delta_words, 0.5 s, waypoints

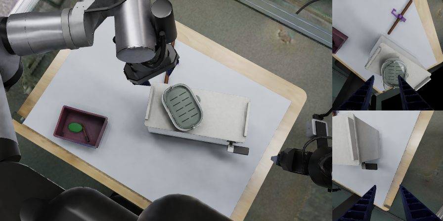R 301 931 56, -27 94 23, 94 31 -16, 49. L -20 840 251, 11 99 -1, 89 -9 45, 50. Camera 1125, 0 98 20, 100 0 0

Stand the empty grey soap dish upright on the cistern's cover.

R right 0 open 2 L left 15 up 3 away 6 tipaway 0 open 1
